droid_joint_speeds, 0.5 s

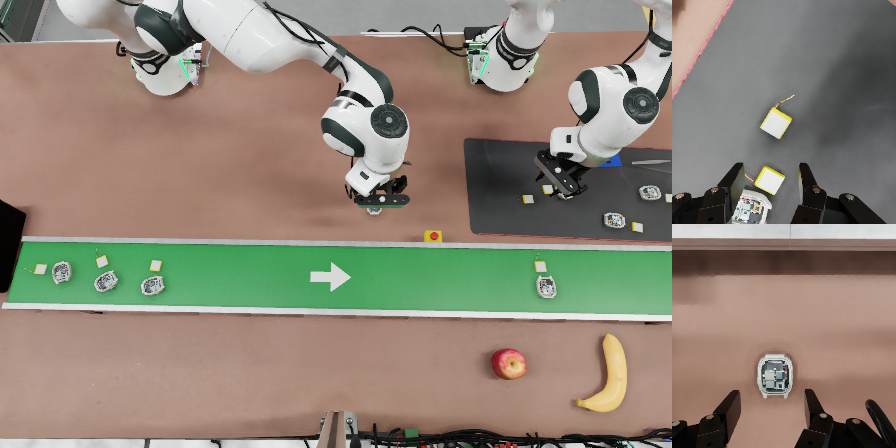R joints 50 55 8 -63 -7 119 58, 433 113 76, 0 0 -100, 1 -100 0, 58. L joints 10 2 -3 -156 0 158 65, 398 579 59, 0 -1 -100, -84 -54 1, 50. Camera 859 22 1055, -33 -1 -94, 0 100 -2

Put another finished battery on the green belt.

[0.00, 0.00, 0.00, 0.01, 0.00, 0.00, 0.00, 0.35, 0.06, -0.01, 0.00, -0.02, 0.00, 0.00, 0.60, 0.45]
